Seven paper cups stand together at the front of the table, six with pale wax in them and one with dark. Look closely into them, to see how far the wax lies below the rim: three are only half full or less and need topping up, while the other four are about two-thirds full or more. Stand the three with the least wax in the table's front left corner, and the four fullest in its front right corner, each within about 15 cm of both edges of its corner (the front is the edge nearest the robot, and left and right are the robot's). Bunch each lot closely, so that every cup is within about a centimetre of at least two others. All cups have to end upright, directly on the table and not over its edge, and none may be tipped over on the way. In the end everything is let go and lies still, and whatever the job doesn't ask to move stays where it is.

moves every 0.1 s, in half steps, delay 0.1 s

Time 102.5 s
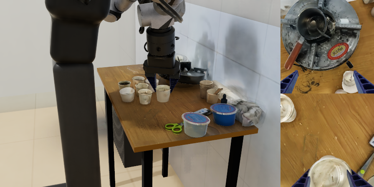C522 R521603501506594534598500482051e514499426 L528586583535594502506500400080e469544627

R448506374498448500500 L449566438499504542500
R444506372498454502500e417432464 L454564446499504534500e533502465
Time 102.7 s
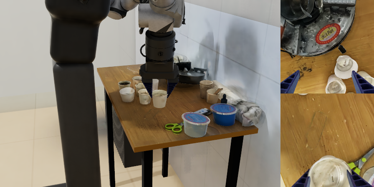C522 R516603489499594535600500503051e505492420 L522593576519598501504500400078e475542624

R451504392500468502500e432446477 L463556459500502524500e522496480
R456504407500476500500e445454486 L471548468499502518500
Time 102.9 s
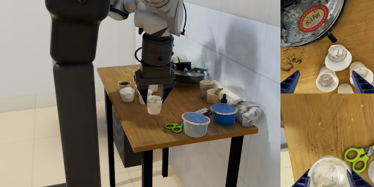C522 R511604478494594534598500518051e498486416 L517600571508600500503500400078e478542621

R469504436498488500500 L480534478499502512500
R479502462498494500500 L489524485498502506500
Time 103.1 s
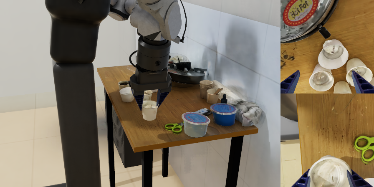C522 R507604470491594533597500526051e493482415 L515604568502600500502500400078e480543619

R491500483 L495512492e512482505
R495502492 Le513480509
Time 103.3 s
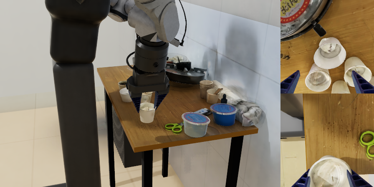C522 R506604467491594533596500528051e491481415 L514606567500600500502500400078e480544618

L504498506
hold
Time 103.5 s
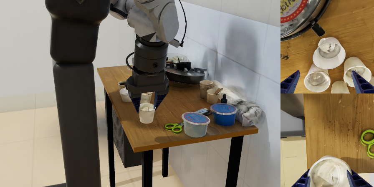C522 R506604466491594533596500528051e491480415 L513606566500600499502499400078e481541619

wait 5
R500514502 L504512496
R498528504 L505526492
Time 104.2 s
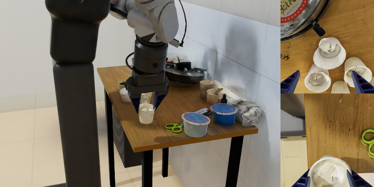C522 R506605466491594533596500528051e492481415 L514607566500600499502499400078e481541619

R496544504 L504542494e510494495
R498554504 L502550496e508492497
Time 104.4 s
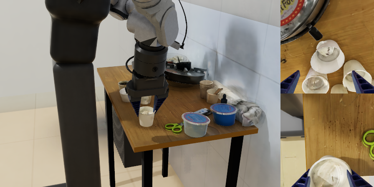C522 R506609467491594533596500528051e494484415 L514610565500600499501499400078e481542619

R498550502 L500546502
R498544498 L500542502
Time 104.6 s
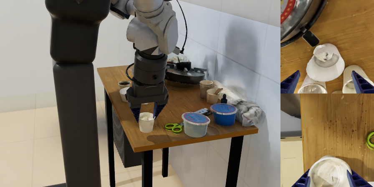C522 R505614467491594533596500528051e497488415 L514615565500600499501499400078e482541619

R500530498 L498530500502498502494
R500520498 L498520500502498502494
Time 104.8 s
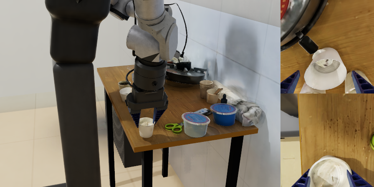C522 R505618467491594533596500528051e499492416 L514618565500600499502499400076e481542618

R500510498500500500518 L502508500500500500488e508490501
R500504498500502502518 L500504500500500500488e508486505
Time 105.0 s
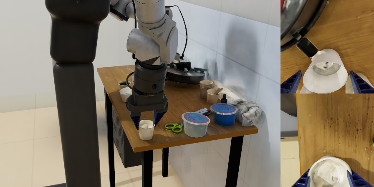C522 R505620467491594533596500528054e500493416 L514620565499600500502500400071e481542617

R500500500500502500512 L502498504502500500488
R502498502 L500500500500500500488
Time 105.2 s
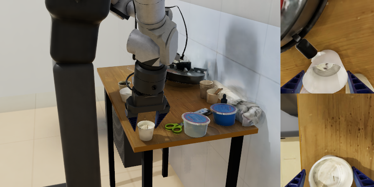C522 R505620467490594533596500527068e500493416 L515620565500600500502500400061e482541618

R500482502 L500480500500500500488
R502468500 L498462500500500500488
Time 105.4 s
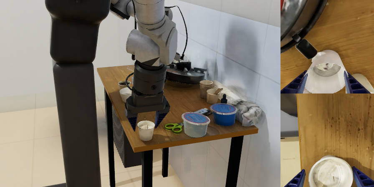C522 R505620467491594533596500527068e500493416 L515620565500600500502500400055e482541618

R504452506 L502438502500500498494
R505440512 L500426504500500500494
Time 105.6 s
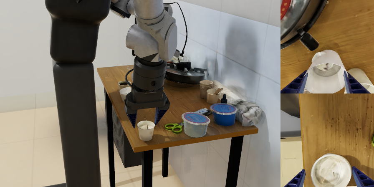C522 R505616467490594533596500527068e498490415 L514615565500600500502500400055e483539619

R511444537 L486434529500500500494e501450540
R517454559 L470450555500500498504e481446564
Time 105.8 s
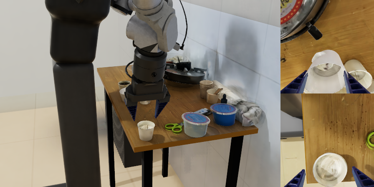C522 R505610468490594532596501527068e496486415 L513608566499600500502500400055e484535622

R521470587 L453476584
R522484603 L439492595
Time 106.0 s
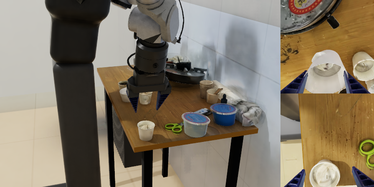C522 R507606475491594532597501526068e497486416 L510603574500600500502500400055e480530629

R519494613 L430502606
R517498611 L430504606
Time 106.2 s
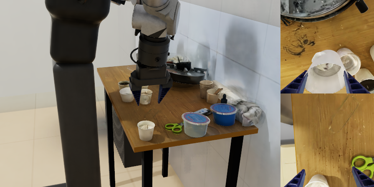C522 R508605485490594532597501526068e504492419 L504603584501600500501500400055e472526637

R511498611e564584547 L430504606
R509498612e559588556 L430504608
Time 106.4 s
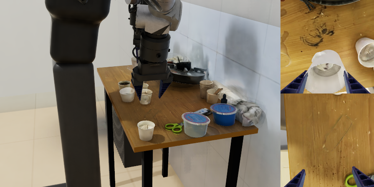C522 R509606494490594532596501526068e509497422 L499603593501600500501500400055e464522644

R499500610 L432504608
R494500607 L430504608
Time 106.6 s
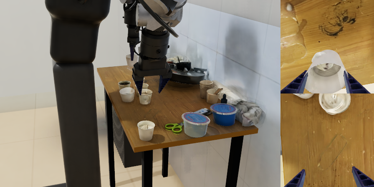C522 R509606508490594532596501527068e517509429 L490604607501600500501500400055e450512650

R492498595 L434504604
R493498585 L436504599
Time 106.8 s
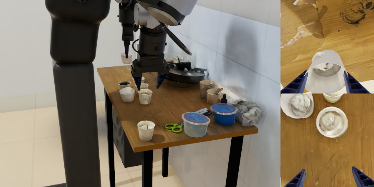C522 R508606518490594533596501527068e522516438 L484604618501600500501500400055e441503652

R493498569 L447504585
R494498557 L455506570
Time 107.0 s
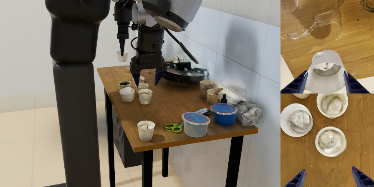C522 R507606525490594533596501527068e525520444 L479604625501600499500499400055e435496652

R497500538 L470504547
R500500526e502520524 L477502534
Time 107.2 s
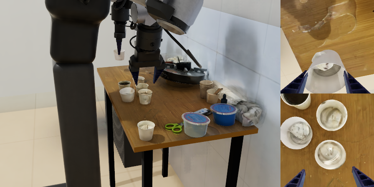C522 R506606532490594533596500527068e527523450 L475604633501600500501500400055e432490651

R503498512e499514510 L487502515
R500498504 L494502506
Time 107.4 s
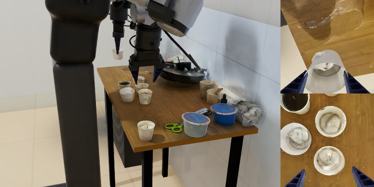C522 R506606534491594533596500527068e528525452 L473604636500600500501500400055e431488651

hold
hold
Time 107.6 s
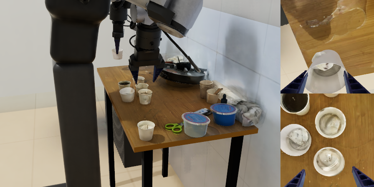C522 R506606534491594533596500527068e528525453 L473605636500600500501500400055e431488651

R500512504 L498516494
R501526508 L499530490
R498542506 L497546490
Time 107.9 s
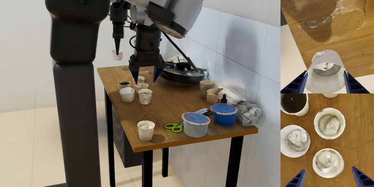C522 R506608535491594533596499527068e527526453 L473606636501600500502500400055e431490651

R498550506 L498554494
R498548500 L496552496
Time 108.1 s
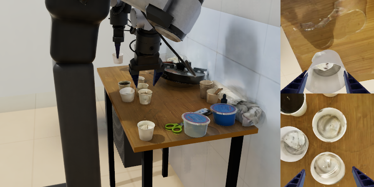C522 R506612536491594533596499527068e526529454 L473611634501600500502500400055e432494652

R498542498 L496546500
R500530498498500502494 L498532502
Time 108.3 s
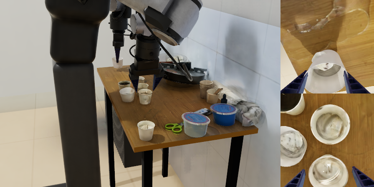C522 R506617536491594533596499527068e526531455 L473616634500600500502500400055e433499652

R500520498500500502494 L498522502
R500508498500500500488 L500512502500500500517
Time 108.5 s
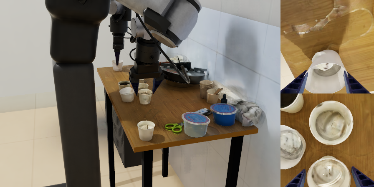C522 R506619536491594533596500527065e525533455 L472619634500600500502500400055e433501652

R498502498500500500488 L498506502500500500517
R500498498500500500488 L500500500500500500512
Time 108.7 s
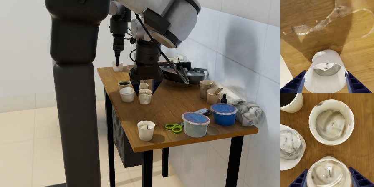C522 R506620536490594533596500528057e525533455 L472620634500600500502500400064e433502652

R500498500500500500488
R500484500500500500489 L498478500
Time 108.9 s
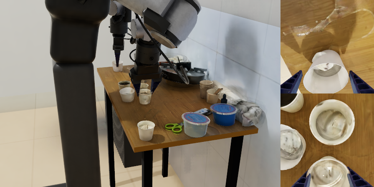C522 R506620536490594533596500528052e525533455 L473620634500600500502500400070e433502652

R502468500500500500494 L498458500
R504448502500500500494 L505438488502498500500
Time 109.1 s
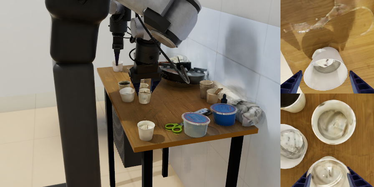C522 R505618535490594533596501528051e525532455 L472617634500600499502499400071e433500652

R504436502500500500494e510478495 L508430471500496500500
R513436489500504498504e504474480 L516448426498488502500
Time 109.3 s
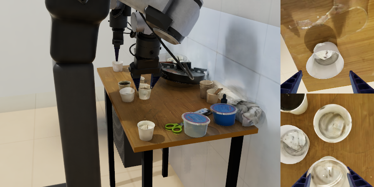C522 R505613535490594532596501528051e526530454 L472611633499600500504500400071e433496652

R522444474502506498500 L522468394498480504500
R536462447502514500500 L528486369496478502500
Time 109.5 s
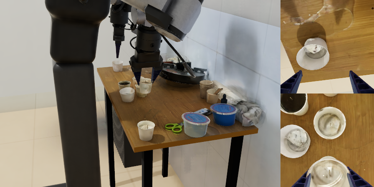C522 R507607533491594533597501526051e526527451 L473606624497600500511500401071e434496652

R547478430500520500500 L528496369496474504500
R547494410498526500500 L527500365496472504500e569630478
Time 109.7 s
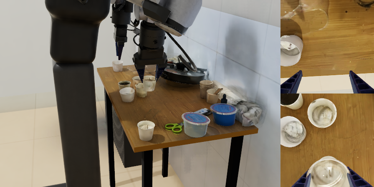C522 R511603527493594533598500520051e525522444 L475605611495600498522499402071e440505652

R545500404500532500500 L530500367496470504500e575632462
R536504395500536500500 L527500363494466506500
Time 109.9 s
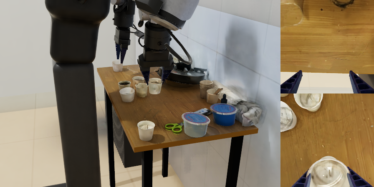C522 R516603518496594534599500510051e520516435 L478606597493600496533499406071e447518649

R528502393500538500500 L530500367496466506500
R514504393500536500500e426436432 L528502369498466506500
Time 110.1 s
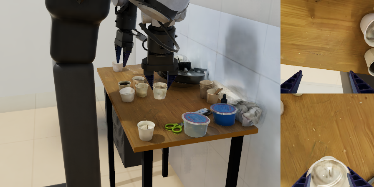C522 R520603507501594534600500497051e514510427 L480606583491599493545498411071e456530643

R505504391500534500500e427430444 L526504370498468506500
R494504400498528502500 L524502376498472504500
